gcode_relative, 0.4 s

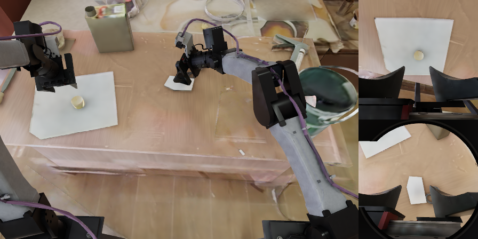R 574 24 78, 28 83 -48, 94 -33 -2, 86. L 454 418 131, 47 11 -88, 24 -97 0, 72. Camera -28 3 759, 49 2 -87, 2 -100 -1

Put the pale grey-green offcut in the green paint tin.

T1 G91 G1 X-4.8 Y-1.2 Z-25.8 A-1.9 B0.6 C0.1 S82.3
T2 G91 G1 X0.0 Y0.0 Z0.0 A0.0 B0.0 C0.0 S72.5
